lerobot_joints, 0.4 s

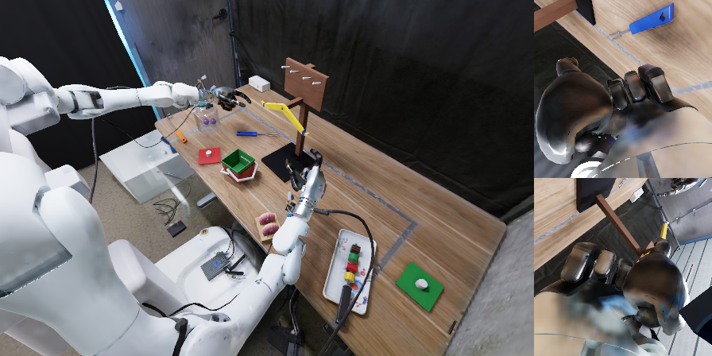R joints -56 -39 -23 -79 9 37 -9, 569 -144 208, 34 94 -6, -93 33 -16, 76, tips -32 -120 246, -32 -211 246, -5 -142 145, 21 -138 143, 37 -147 131. L joints 48 56 20 -93 -31 14 1, 659 298 169, 41 -83 -39, 73 55 -40, 70, tips -50 128 233, -52 211 231, -20 155 132, 0 156 130, 15 166 116. Camera 142 -497 750, 40 50 -76, 77 -64 -1
{"right_j1.pos": -56.3, "right_j2.pos": -38.9, "right_j3.pos": -22.8, "right_j4.pos": -79.4, "right_j5.pos": 8.8, "right_j6.pos": 37.5, "right_j7.pos": -9.3, "right_grip.pos": 80, "right_thumb_x.pos": -31.7, "right_thumb_y.pos": -119.9, "right_thumb_z.pos": 246.4, "right_index_x.pos": -31.6, "right_index_y.pos": -211.5, "right_index_z.pos": 245.9, "right_middle_x.pos": -5.0, "right_middle_y.pos": -142.1, "right_middle_z.pos": 144.6, "right_ring_x.pos": 20.6, "right_ring_y.pos": -137.9, "right_ring_z.pos": 143.5, "right_little_x.pos": 36.7, "right_little_y.pos": -147.2, "right_little_z.pos": 130.8, "left_j1.pos": 47.5, "left_j2.pos": 56.1, "left_j3.pos": 20.4, "left_j4.pos": -93.1, "left_j5.pos": -30.9, "left_j6.pos": 14.2, "left_j7.pos": 1.4, "left_grip.pos": 73, "left_thumb_x.pos": -49.9, "left_thumb_y.pos": 127.7, "left_thumb_z.pos": 233.5, "left_index_x.pos": -52.3, "left_index_y.pos": 210.5, "left_index_z.pos": 231.4, "left_middle_x.pos": -19.7, "left_middle_y.pos": 154.5, "left_middle_z.pos": 132.3, "left_ring_x.pos": 0.3, "left_ring_y.pos": 155.5, "left_ring_z.pos": 130.1, "left_little_x.pos": 14.9, "left_little_y.pos": 165.9, "left_little_z.pos": 115.9}

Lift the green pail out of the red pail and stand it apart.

{"right_j1.pos": -49.0, "right_j2.pos": -39.8, "right_j3.pos": -23.3, "right_j4.pos": -69.1, "right_j5.pos": -18.7, "right_j6.pos": 57.3, "right_j7.pos": -18.8, "right_grip.pos": 61, "right_thumb_x.pos": -28.9, "right_thumb_y.pos": -126.9, "right_thumb_z.pos": 246.4, "right_index_x.pos": -28.4, "right_index_y.pos": -202.4, "right_index_z.pos": 246.7, "right_middle_x.pos": -5.0, "right_middle_y.pos": -142.1, "right_middle_z.pos": 144.6, "right_ring_x.pos": 20.6, "right_ring_y.pos": -137.9, "right_ring_z.pos": 143.5, "right_little_x.pos": 36.7, "right_little_y.pos": -147.2, "right_little_z.pos": 130.8, "left_j1.pos": 34.2, "left_j2.pos": 60.4, "left_j3.pos": 33.1, "left_j4.pos": -101.8, "left_j5.pos": -15.8, "left_j6.pos": 39.1, "left_j7.pos": -0.5, "left_grip.pos": 52, "left_thumb_x.pos": -46.8, "left_thumb_y.pos": 136.2, "left_thumb_z.pos": 233.0, "left_index_x.pos": -48.1, "left_index_y.pos": 200.7, "left_index_z.pos": 231.2, "left_middle_x.pos": -19.7, "left_middle_y.pos": 154.5, "left_middle_z.pos": 132.3, "left_ring_x.pos": 0.3, "left_ring_y.pos": 155.5, "left_ring_z.pos": 130.1, "left_little_x.pos": 14.9, "left_little_y.pos": 165.9, "left_little_z.pos": 115.9}
